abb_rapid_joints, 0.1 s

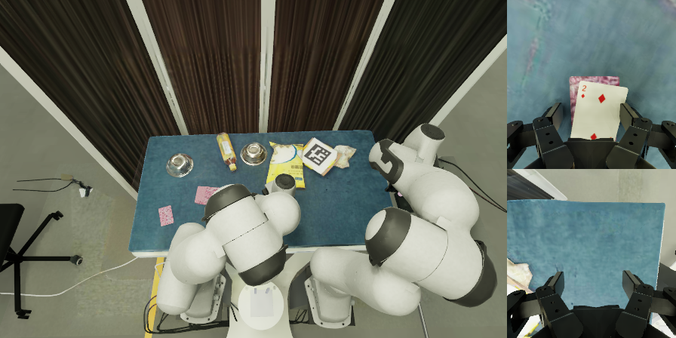R joints -11 -16 -20 -148 -7 133 16, 366 -466 211, 1 0 -100, -100 -7 -1, 68. L joints -98 23 42 -148 -49 158 -85, 282 -56 12, -2 0 -100, 48 -88 0, 68. Camera -133 39 1189, 48 2 -88, 3 -100 0
T_ROB_R: MoveAbsJ [-10.9,-15.8,-20.1,-148.1,-7.1,133.3,15.7], vmax, fine, tool0;
T_ROB_R: g_MoveTo 68.0;
T_ROB_L: MoveAbsJ [-98.3,23.2,41.9,-148.0,-49.0,158.3,-85.0], vmax, fine, tool0;
T_ROB_L: g_MoveTo 67.6;

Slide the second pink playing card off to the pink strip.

T_ROB_R: g_MoveTo 67.7;
T_ROB_L: MoveAbsJ [-97.3,23.8,40.6,-148.1,-49.8,160.1,-84.6], vmax, fine, tool0;
